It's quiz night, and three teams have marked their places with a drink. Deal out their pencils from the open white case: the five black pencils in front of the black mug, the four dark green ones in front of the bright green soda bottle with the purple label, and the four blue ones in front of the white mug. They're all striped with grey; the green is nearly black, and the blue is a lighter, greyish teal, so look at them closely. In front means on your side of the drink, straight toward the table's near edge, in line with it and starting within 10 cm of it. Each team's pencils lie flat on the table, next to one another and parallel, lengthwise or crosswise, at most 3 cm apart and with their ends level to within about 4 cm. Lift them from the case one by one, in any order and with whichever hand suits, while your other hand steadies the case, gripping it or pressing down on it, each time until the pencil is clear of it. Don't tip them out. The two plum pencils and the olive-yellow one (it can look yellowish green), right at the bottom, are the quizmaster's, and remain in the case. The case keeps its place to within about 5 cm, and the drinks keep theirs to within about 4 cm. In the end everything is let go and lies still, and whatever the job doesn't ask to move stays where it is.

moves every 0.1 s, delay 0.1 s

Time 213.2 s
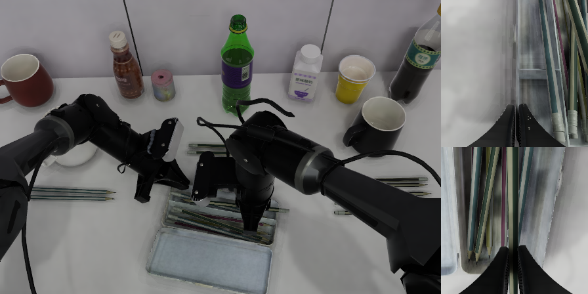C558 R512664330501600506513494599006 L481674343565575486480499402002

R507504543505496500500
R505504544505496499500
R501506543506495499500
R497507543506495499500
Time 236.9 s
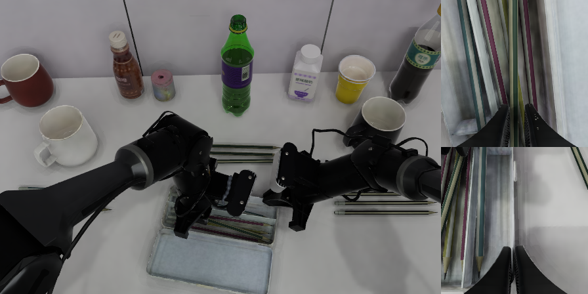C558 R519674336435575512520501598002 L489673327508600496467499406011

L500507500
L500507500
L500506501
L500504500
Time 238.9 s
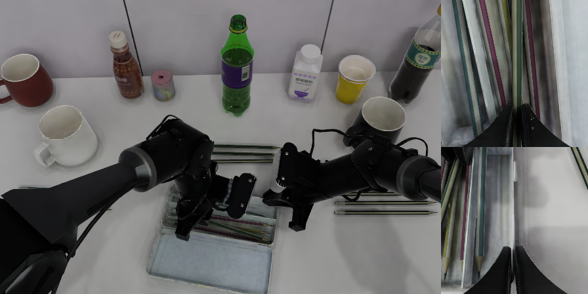C558 R519674336435575512520501598002 L489676327507600496467498406006

L501498502
L500497501
L499496500
L498493499
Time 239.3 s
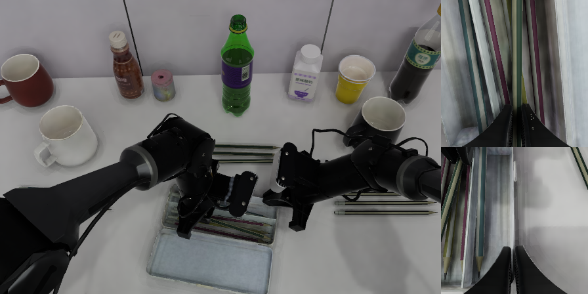C558 R519674336435575512520501598002 L490676328508600496467499406006

L499490499
L498485500
L497480501
L491478503503500499500
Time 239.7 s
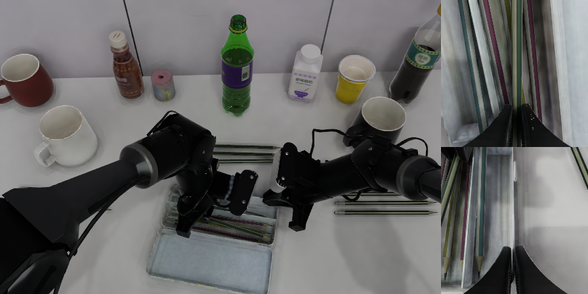C558 R519674336435575512520501598002 L490674327507600495467497406006

L486478505504500498500
L483480507504500498500
L480484506503500499500
L485490503
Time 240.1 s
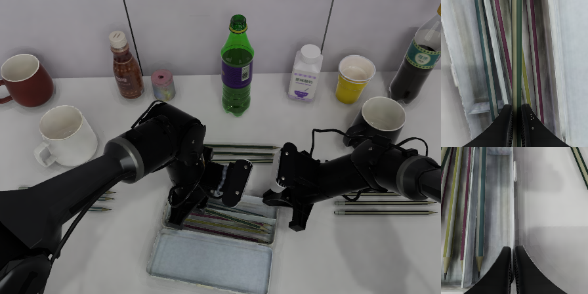C558 R519674336435575512520501598002 L488668329509600498467501406006

L490494500
L494497498
L494498498
L495498498
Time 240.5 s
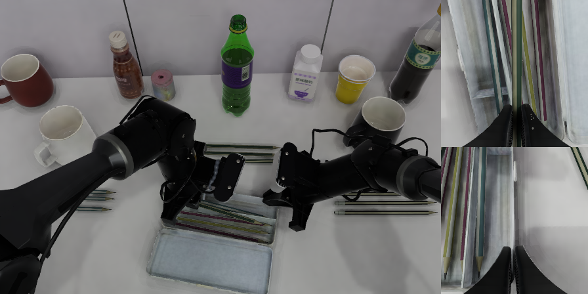C558 R519674336435575512520501598002 L485666330510599500467503406006

L495499498
L495499498
L497499499
hold
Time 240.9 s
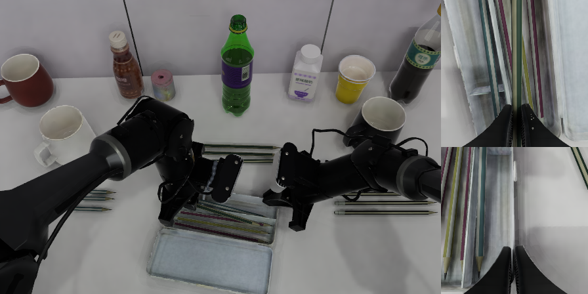C558 R519674336435575512520501598002 L484666330510600499467503406006

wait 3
L501500510502498500500
L501500520503495500500
L502501532504493499500
L503502540505490499500
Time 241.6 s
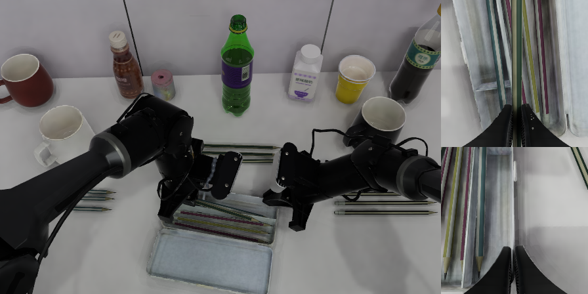C558 R519674336435575512520501598002 L484665333510600502468505405006

L504504543505489499500
L506504543506488499500
L514505538506487499500
L521506534505486499500
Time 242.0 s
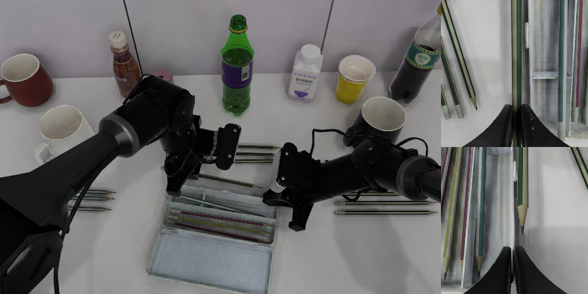C558 R519674336435575512520501598002 L485666345510599508478510403006

L527510524504487498500
L528513514503489499500
L526514507503491499500
L519514505502494499500
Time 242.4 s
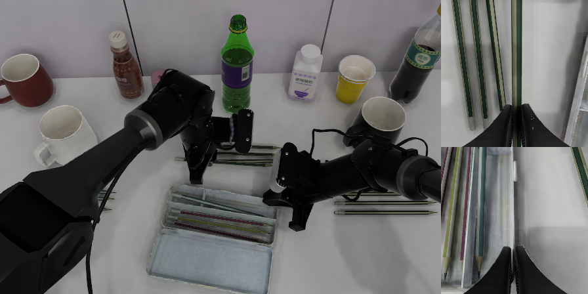C558 R519674336435575512520501598002 L491669354508599514493515401006

L513514504501496499500
L510513505
L509511505
L509510505
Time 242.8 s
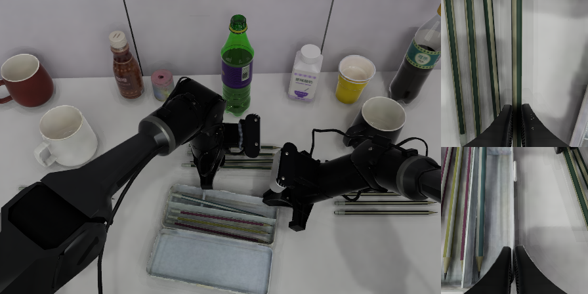C558 R519674336435575512520501598002 L494674354507599514496514401006

L508508503
L507509502500499499500
L507510502498499499500
L506510501
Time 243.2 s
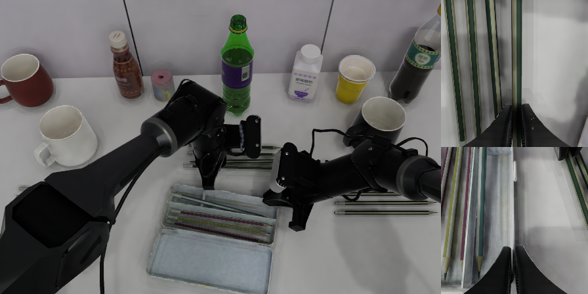C558 R519674336435575512520501598002 L494676355507599515497515401006

L506507501
L505503501
L505502501499500498514
L505502501499500498509
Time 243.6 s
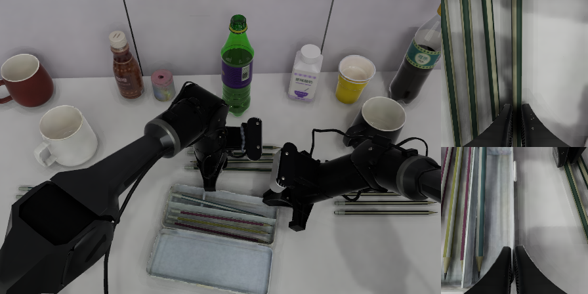C558 R519674336435575512520501598002 L495677355507599514497514401009

L505501501
L505502501
L504501501
L502501501
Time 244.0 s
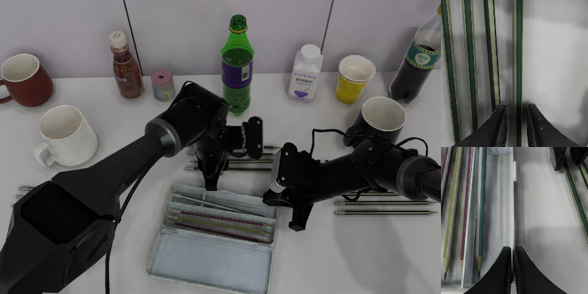C558 R519674336435575512520501598002 L496678355508599513497514401015

hold
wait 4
L499491499502500499500
L499482498504500498500
L497469495504500499500
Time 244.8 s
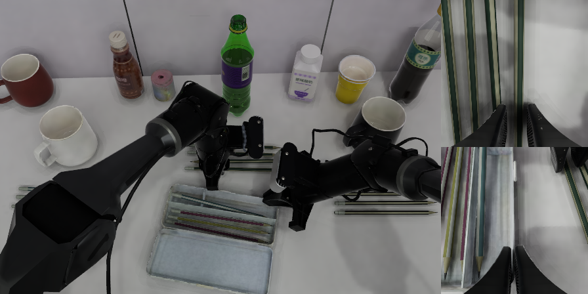C558 R519674336435575512520501598002 L496677355509599513498513401015

L496460494504501499500
L489467483504504505500
L483476472504507511500
L478489465503508515500
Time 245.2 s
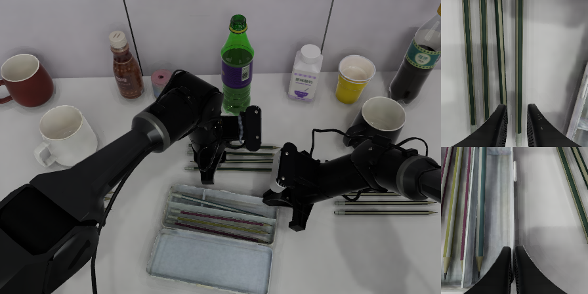C558 R519674336435575512520501598002 L495667354510598517497517401015

L478496466502508516500
L482499474502506513500
L485500479502505511500
L486500482502504509500
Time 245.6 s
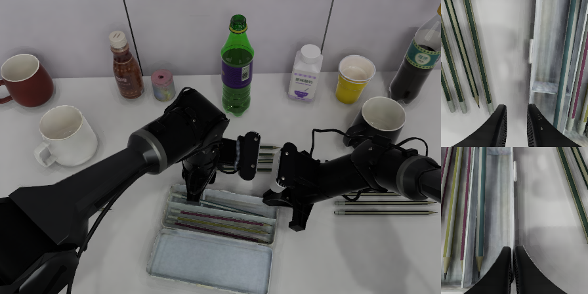C558 R519674336435575512520501598002 L489665343497598518485518403015

L487500483501503508500
L489500485501503507500
L492500488501502505500
L494502491501502504500
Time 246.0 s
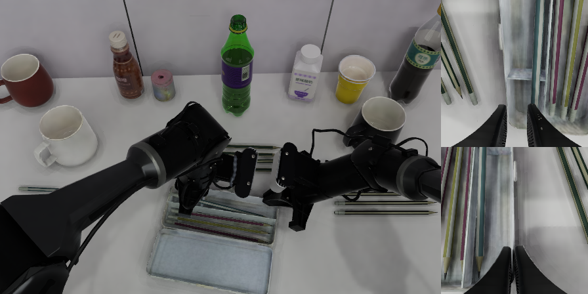C558 R519674336435575512520501598002 L485665338489597519479517404015

L495504494501501503500
L496506496501501503500
L497507496
L498506496
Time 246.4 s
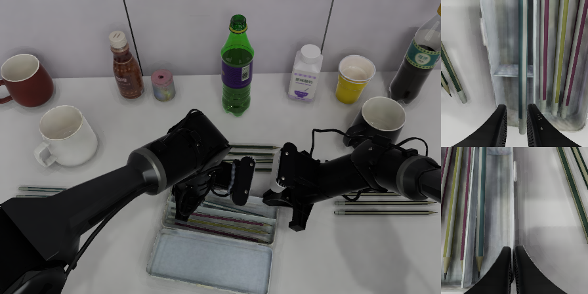C558 R519674336435575512520501598002 L483667336486597519477515404015

L499504498
hold
hold
hold
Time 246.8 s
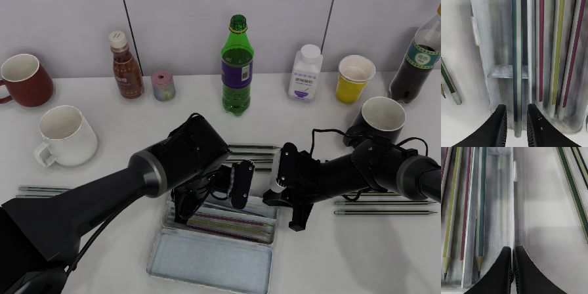C558 R519674336435575512520501598002 L483668335485597518477515404015

L500503499
L500506499
L500506500
L501506501
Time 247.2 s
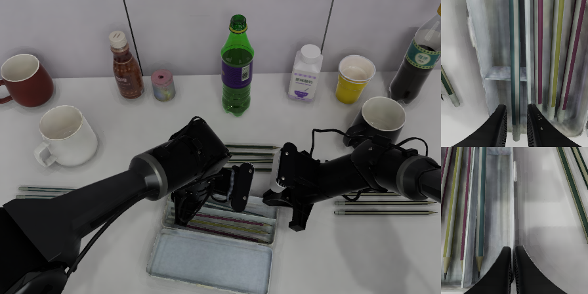C558 R519674336435575512520501598002 L482669335485597519477515404015

L501506501
L500507501
L500507500
L499506500
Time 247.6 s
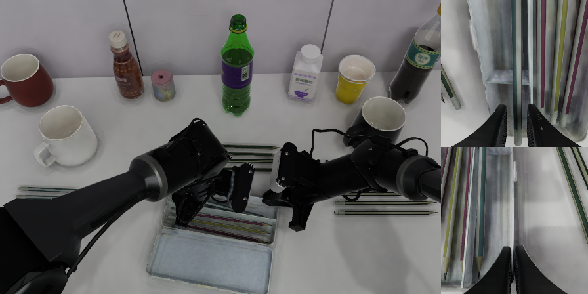C558 R519674336435575512520501598002 L483670335485597520477516404015

L499505500
L499505500
L499504499
L499504499
L499503500
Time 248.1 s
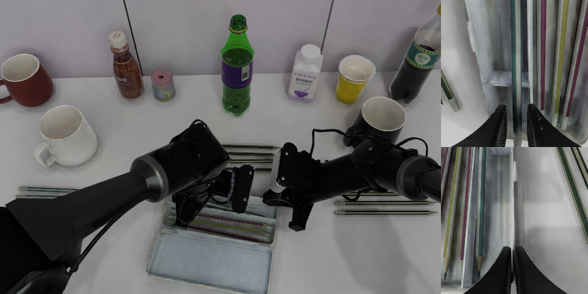C558 R519674336435575512520501598002 L483671335485597520477516404015

L500502500
hold
hold
hold
